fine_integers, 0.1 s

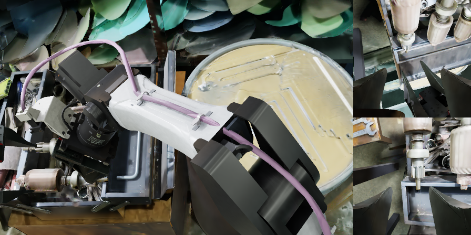R 267 245 58, -18 60 -78, 97 1 -22, 52. L 244 352 101, 31 -23 -93, 95 6 30, 79. Camera -1 7 697, 51 11 -86, 5 -99 -9
26717,24493,5815,-18259,-17083,-3902,5184,24444,35221,10059,19216,19737,737,7868

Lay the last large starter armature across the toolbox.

26695,25512,9582,-17799,-16929,-4683,5174,24654,36125,11292,19387,19638,1559,7850
